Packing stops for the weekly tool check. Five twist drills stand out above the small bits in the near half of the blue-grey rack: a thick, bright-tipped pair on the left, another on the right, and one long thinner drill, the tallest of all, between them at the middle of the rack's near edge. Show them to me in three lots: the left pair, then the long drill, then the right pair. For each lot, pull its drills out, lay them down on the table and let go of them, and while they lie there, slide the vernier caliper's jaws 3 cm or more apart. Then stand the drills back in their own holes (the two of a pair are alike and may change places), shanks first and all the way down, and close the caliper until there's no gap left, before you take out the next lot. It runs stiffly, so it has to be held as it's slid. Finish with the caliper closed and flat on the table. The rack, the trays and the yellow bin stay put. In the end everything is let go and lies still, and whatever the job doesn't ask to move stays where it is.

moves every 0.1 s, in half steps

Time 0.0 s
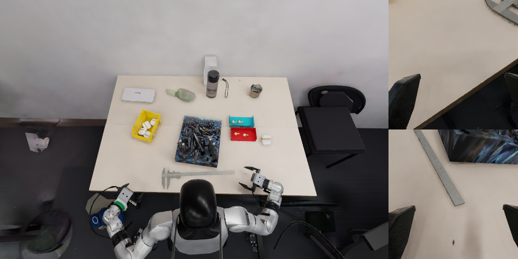C564 R557756311418536544538478590082e572732252 L422757293537555575583517447082e435724223

L511488515502498498492
L524476532502494496492
L546452560506490494479
L561438577507488492483
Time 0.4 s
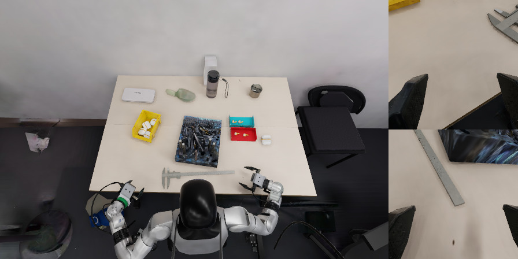C564 R557756311418536544538478590082e572732252 L427752300534553578586516451063e434724224

L572434581507486490478
L577438578507482488486
L585448568507480488485
L594458559505480488491
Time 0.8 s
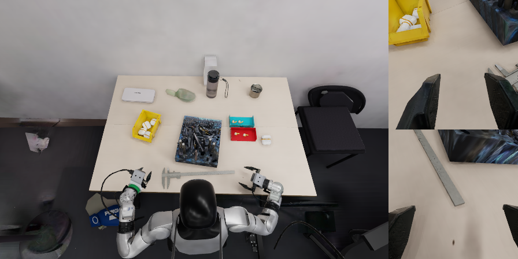C564 R557756311418536544538478590082e572732252 L438741313529545584591515461042e431726231

L605470550505480488492
L609480542505478486500
L616492535503478486500
L622496531503480490500e559550623
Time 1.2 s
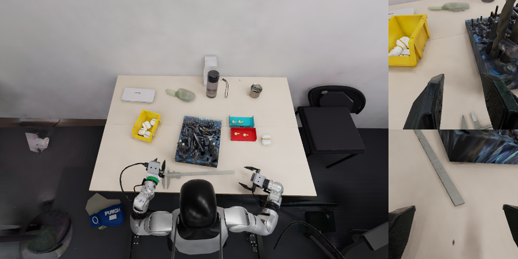C564 R557756311418536544538478590082e572732252 L458732325517534593598506480035e437739253

L619500525500484494500e559528601
L613500522501484492500
L595496521503486490500
L579496518504488494500
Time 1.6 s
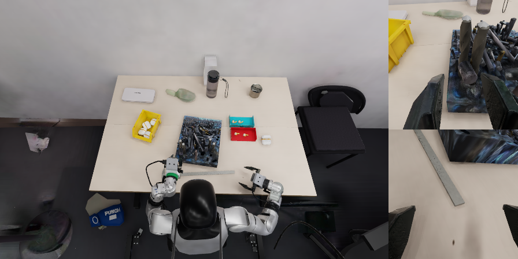C564 R557756311418536544538478590082e572732252 L476731330510531594599500489035e450744268

L549496516504490500500
L539492513506494500500e531500520
L523494508
L516494503
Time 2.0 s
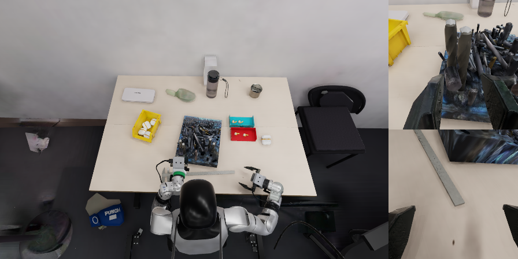C564 R557756311418536544538478590082e572732252 L481731331506530595600499494035e455745270

L510492501
L510492501
L510492499
L510492499
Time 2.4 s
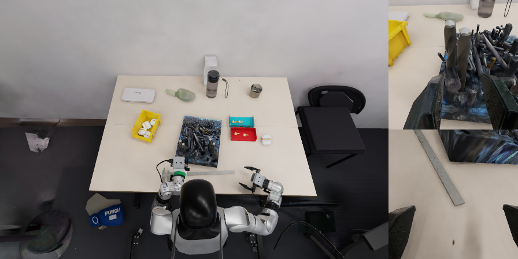C564 R557756311418536544538478590082e572732252 L481731331506530595600500494035e455745270

L508494501
L506494500
L504496500
hold
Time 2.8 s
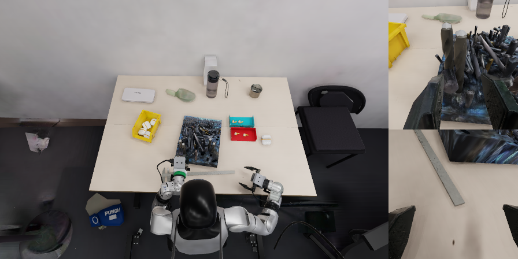C564 R557756311418536544538478590082e572732252 L482731332507529596600500493035e455744271

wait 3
L499502508
L501506514
L502512528
L499518538
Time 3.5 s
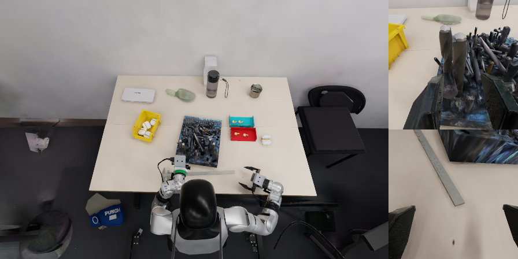C564 R557756311418536544538478590082e572732252 L483731334507528596600500493035e455744271

L499516540
L499516538
L500510532
L500510528
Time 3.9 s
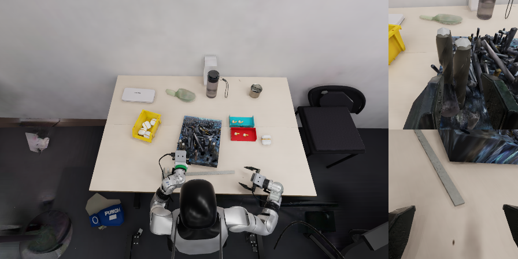C564 R557756311418536544538478590082e572732252 L483734340507529596600500493035e454743273

L499506520
L497504514
L497502508500498500465
L498500504500498500465
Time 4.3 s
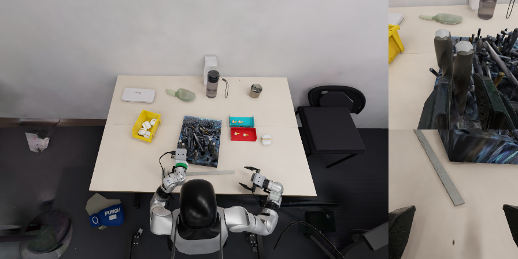C564 R557756311418536544538478590082e572732252 L483735342506529595600500493018e454742274

L498500504500500500480
L500500502500500500485
L498498502500500500485
L498498502500500500485
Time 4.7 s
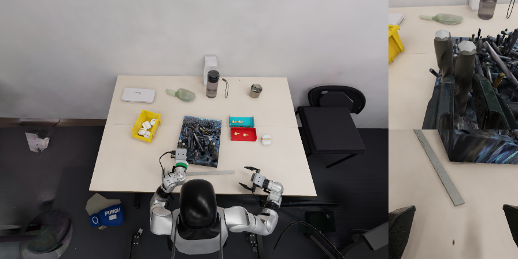C564 R557756311418536544538478590082e572732252 L483735343506529595600500493016e454742274

L500500500
hold
L498486500
L498476500
L500454500
L500438500
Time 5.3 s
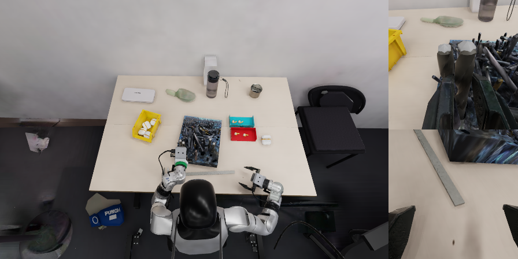C564 R557756311418536544538478590082e572732252 L483730343506529595600501494016e455740278

L500428498502520498490
L502424496500542498490
L500422494500556500490
L508424495496562498490e415416532
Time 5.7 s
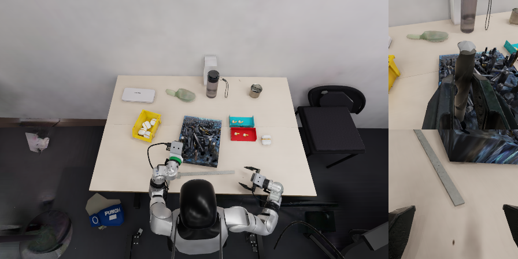C564 R557756311418536544538478590082e572732252 L483716343528528592595502470016e451732286

L509436493496556498490e421422516
L508446495496546496490
L497462488496534494490
L471470484498522498490
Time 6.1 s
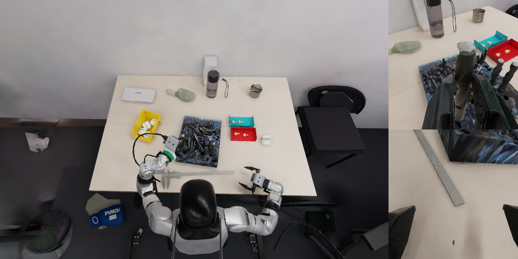C564 R557756311418536544538478590082e572732252 L484708341552530580583501445016e440720287

L440482472491520511490e431448463
L425490460484524523490e420428448
L408508465477524536490
L416524470469526542490
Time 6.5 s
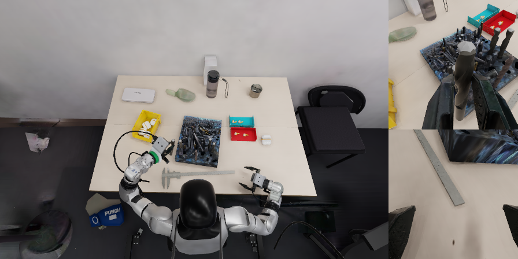C564 R557756311418536544538478590082e572732252 L470708334557549566573508432016e428708279

L405534487468520550490
L406544495468518552490
L406560499464518554490
L400570501464514558490
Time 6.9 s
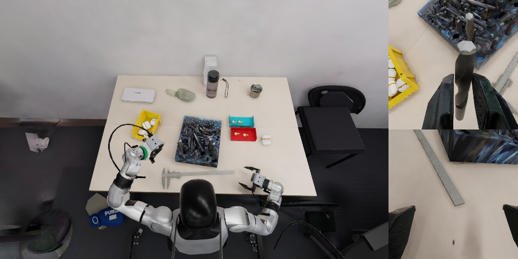C564 R557756311418536544538478590082e572732252 L458713332547572550560515422016e424695273

L400578499462510559490
L400584497462506559490
L408590497460506555490
L412592500460504555490
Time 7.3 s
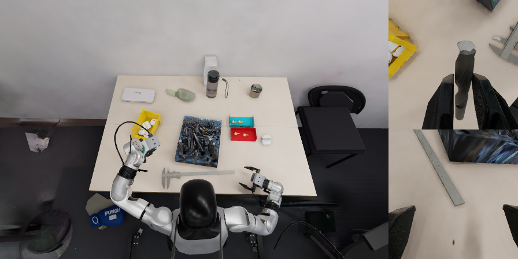C564 R557756311418536544538478590082e572732252 L441731331518596523547512413016e428694279

L420600498460500553490
L424604498462498553490
L424608496462496551490
L424610496460494551490e560544561
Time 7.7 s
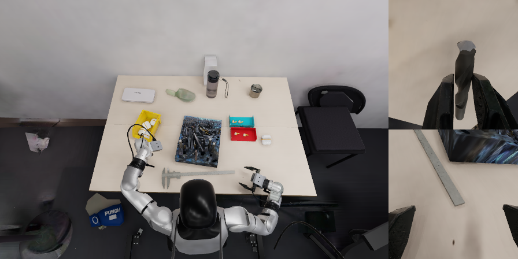C564 R557756311418536544538478590082e572732252 L432751330489599497541502409016e434700288

L436588497471494540490e555540546
L446566498484492529490
L460542497497492514490
L476534498500494506490
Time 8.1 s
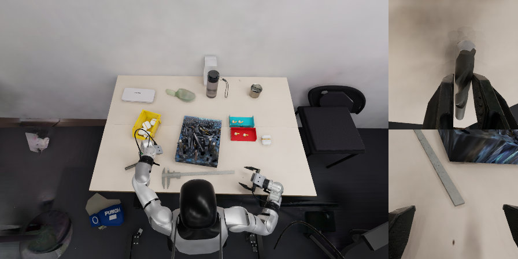C564 R557756311418536544538478590082e572732252 L426764330475596486541497409016e442707294

L482522501502494504490
L490518503504494502490
L486510503504494502490
L488506503504496502490
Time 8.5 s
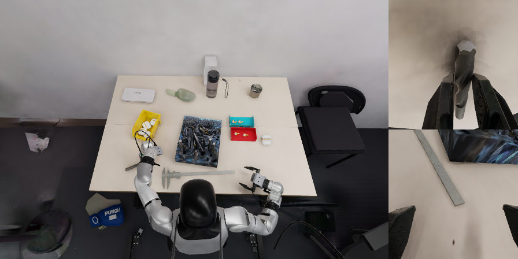C564 R557756311418536544538478590082e572732252 L426768330475596486542498409016e443709294

L490504501
L492504499
L492504499
L492504497
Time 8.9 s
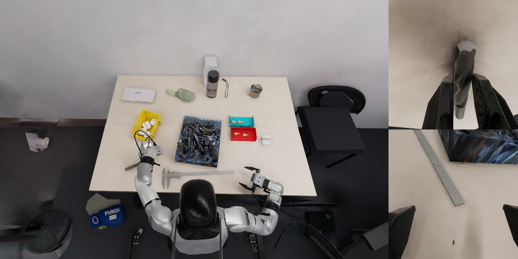C564 R557756311418536544538478590082e572732252 L425768330474596487542499409016e444710294

L492504497
L492504497
L492502497
L492504497
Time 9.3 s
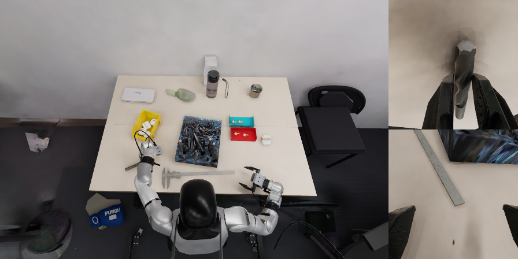C564 R557756311418536544538478590082e572732252 L425768330474596487542499409016e444710294

L492504497500496502514
L494504498500498500509
L494502498500496500506
L496502496
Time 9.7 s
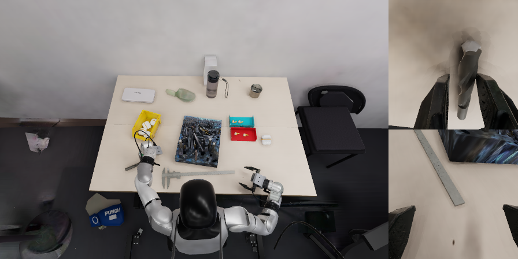C564 R557756311418536544538478590082e572732252 L425768331474596488542500409025e444710294

L496500496
L498500496
L498488496
L498474496
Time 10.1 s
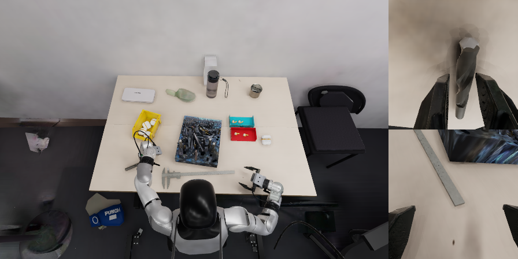C564 R557756311418536544538478590082e572732252 L425768330474596486543499410025e443709294

L506450500505500492509
L515428509511500487509
L535416513522500468506
L555416516530500450500
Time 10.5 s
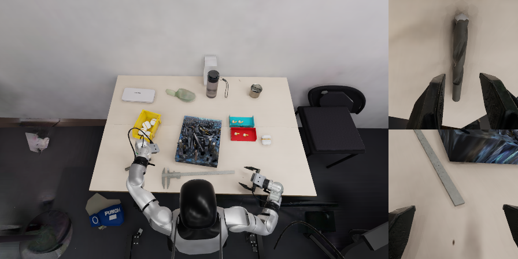C564 R557756311418536544538478590082e572732252 L425757329485599492545500411033e436702289

L565416517537500439500
L573414519539500437500
L577420520539500437500
L579430518539500437500
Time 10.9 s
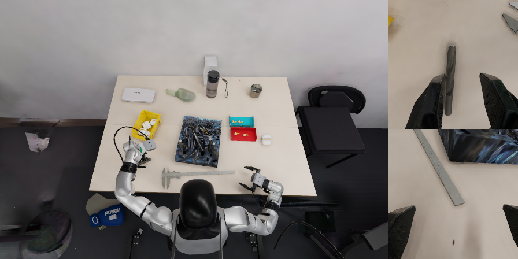C564 R557756311418536544538478590082e572732252 L433745330515598510549501413033e429697281

L581438520541500437500e475488456
L585440520543500437500e477494456
L591450519541500435500
L593458519541500435500
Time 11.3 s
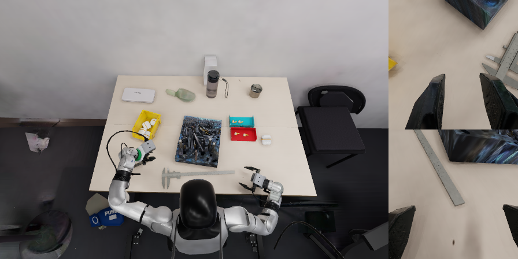C564 R557756311418536544538478590082e572732252 L447740331551580531552499415033e424698272

L594450525545500435500
L592448527545498437500
L588450531542496443500
L582452532538496449500
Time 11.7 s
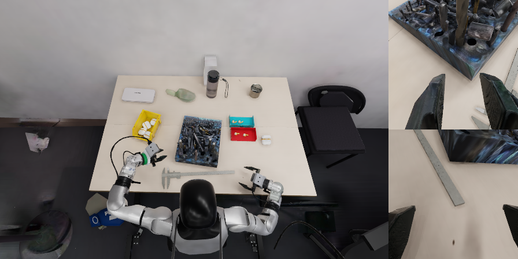C564 R557756311418536544538478590082e572732252 L462737334573551545554498416033e422702269

L571456537531498460500
L561462541526498470500
L542470535520498479500
L528474528515496487500
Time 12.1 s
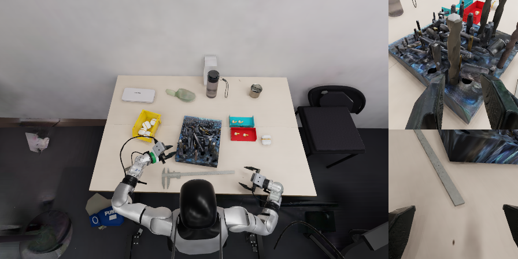C564 R557756311418536544538478590082e572732252 L472735339580533550554498416033e424708272

L511476519511496493500
L505478512508498497500
L501478508506500498500
L501478508506500498500
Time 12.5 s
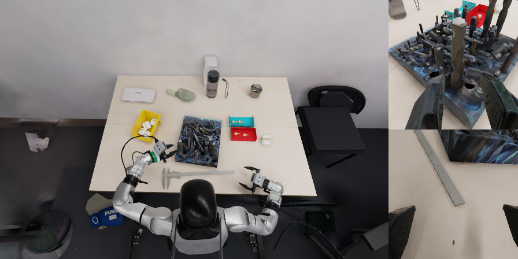C564 R557756311418536544538478590082e572732252 L473735340580531551555498416033e424709272

L502478506506500498500
L502478506506500496500
L502482506506500498500
L502486504
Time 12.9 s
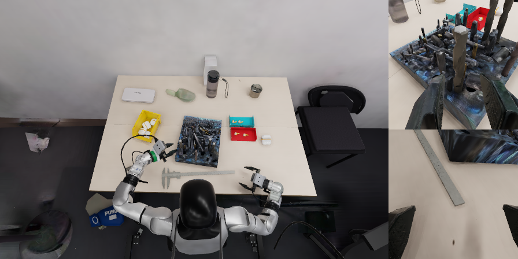C564 R557756311418536544538478590082e572732252 L473733341580530552555499416033e424709273

L502492502
hold
hold
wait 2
L508500507
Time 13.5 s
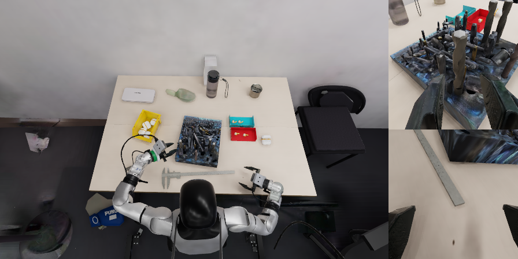C564 R557756311418536544538478590082e572732252 L473732341580529552555500416033e424709273

L513502513
L523508520
L526518522
L525522520
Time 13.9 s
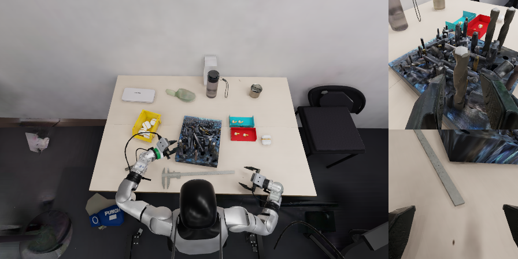C564 R557756311418536544538478590082e572732252 L478731344581527552554500416033e426710276

L519522515
L511518511
L510514507
L506512504498500502467
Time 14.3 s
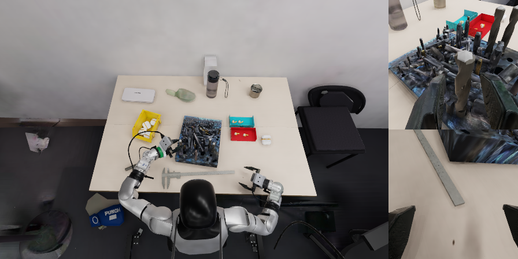C564 R557756311418536544538478590082e572732252 L480733346580528553555499416026e428712279

L504510500498500502467
L500508500498500502481
L500508498498500502485
L500508498498500502485
L502508498498500502485
L500508498
L498506498
L498494498
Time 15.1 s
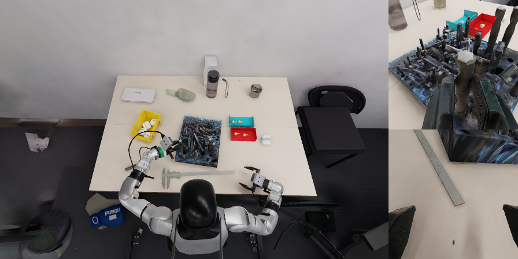C564 R557756311418536544538478590082e572732252 L481733346580528553555499416016e428711279

L498484498
L498462498
L498442500
L500420500
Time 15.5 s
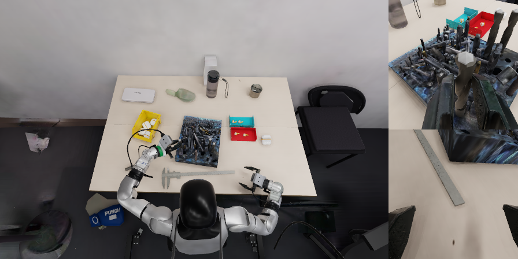C564 R557756311418536544538478590082e572732252 L480730346579531552555499417016e428709279

L502410500
L504408500
L504408500
L502418500
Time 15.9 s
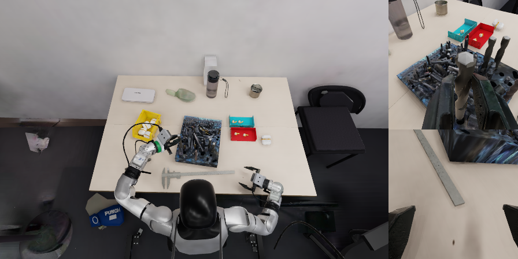C564 R557756311418536544538478590082e572732252 L480715346579531552555500417016e427702279

L500430498
L486448493
L475456486
L448470474497502510490
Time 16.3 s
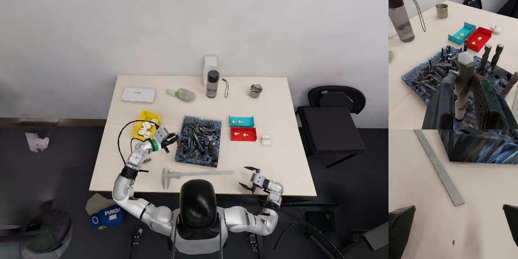C564 R557756311418536544538478590082e572732252 L477708344579533552555499417016e427698278

L431476461490504521490
L417500456481504537490
L413526456471504546490
L415544458466504554490
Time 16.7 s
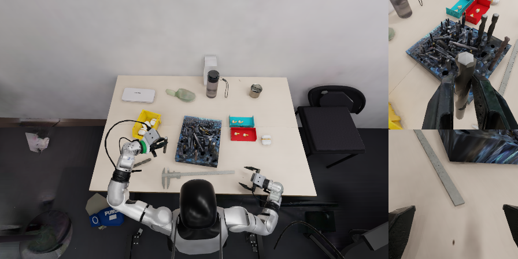C564 R557756311418536544538478590082e572732252 L464708336571555544552502414016e425691274

L415552462466502558490
L417562462464500559490
L421566462466500560490
L426576465466502560490
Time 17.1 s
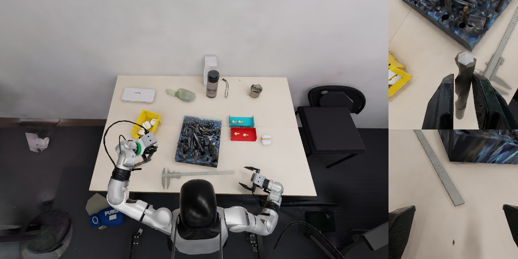C564 R557756311418536544538478590082e572732252 L450718330546584529550503413016e426689275

L430582465466504560490
L436590469466504560490
L440596472466504558490
L446606474468504558490
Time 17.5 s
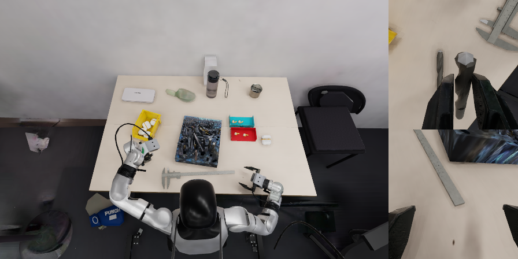C564 R557756311418536544538478590082e572732252 L440734324515599509546501411016e428690278

L448616472468502558490
L450618476470502558490
L447616478470502558490
L455592485479500543490
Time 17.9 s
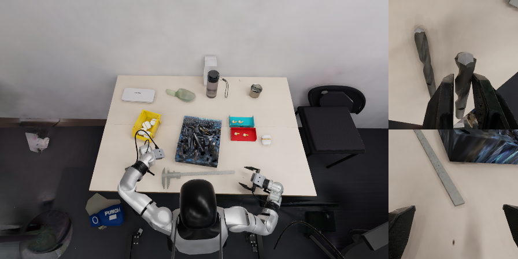C564 R557756311418536544538478590082e572732252 L434755320483598490542498409016e432697285

L463568491490498529490
L476546498497496516490
L486538501499498508490
L488528501
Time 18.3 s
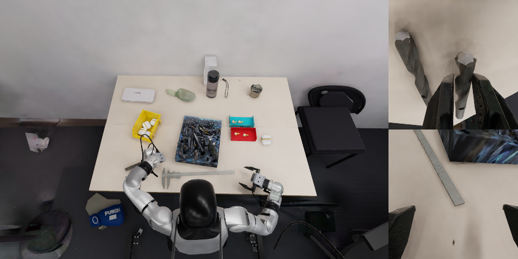C564 R557756311418536544538478590082e572732252 L431764319475596486542498409016e434703288

L492522501
L498514504
L498510502
L496506502
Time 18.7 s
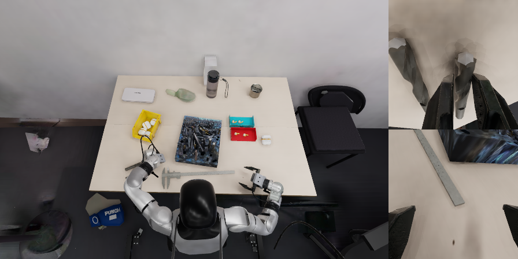C564 R557756311418536544538478590082e572732252 L430767319474596487542499409016e435705288

hold
hold
hold
hold
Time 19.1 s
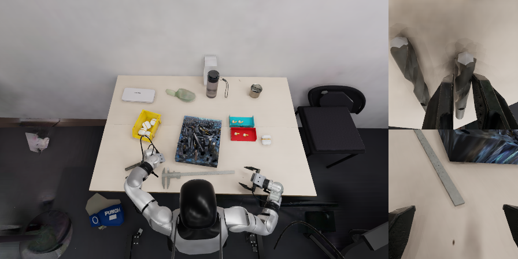C564 R557756311418536544538478590082e572732252 L430767319474596487543499410016e435705288

L500502498500500500514
L500502498500500500509
L500500498500500500506
hold
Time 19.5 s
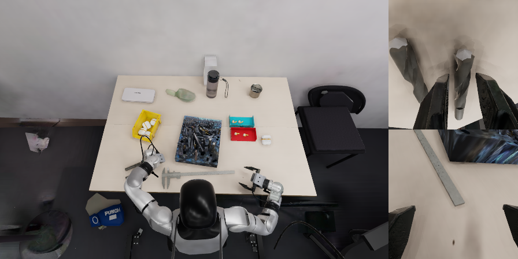C564 R557756311418536544538478590082e572731252 L430768319474596487543499410025e435705288

hold
hold
R492500503495496490487 L498486500
R485500507489490479487 L500474500
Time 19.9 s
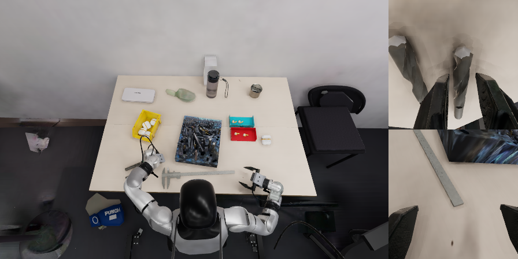C564 R557755312418538543537478590074e573730253 L430767319474596487543499410025e434704288

R471502510481480460469 L516458499500504494512
R465504513474476448475e540436525 L528452496503510488512
R461512513470472442476e537430541 L569464489506520470515
R459520511468474442487 L605478484511528453509
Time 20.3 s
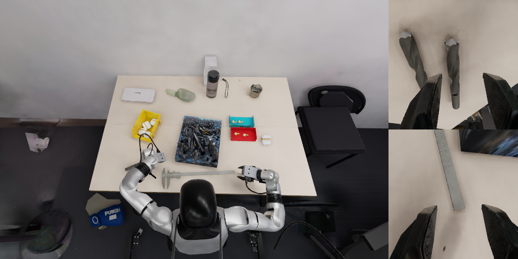C564 R552755314428564526519482597042e579721256 L433760318479597490539499408039e432700286

R465528509472478448493 L632490484514534443510
R475532506472480448500 L636496482514536441506
R484532503475484456500 L629502485516536445500
R490528499479486462500 L617504489516532449500
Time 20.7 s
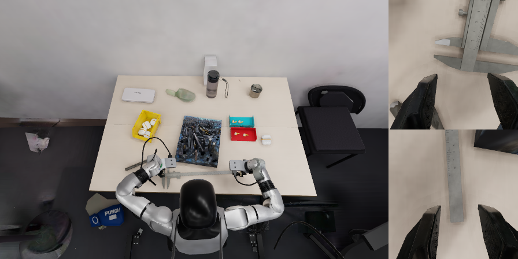C564 R545759317449586505500494600035e579716269 L457761314515599498518496402048e428702281

R498522496484492471500e493484538 L597504491513526457500
R498514500489494479500e496482530 L583502494511522463500
R502510498495496488500 L563500495508516473500
R500504500 L546498495506512478500
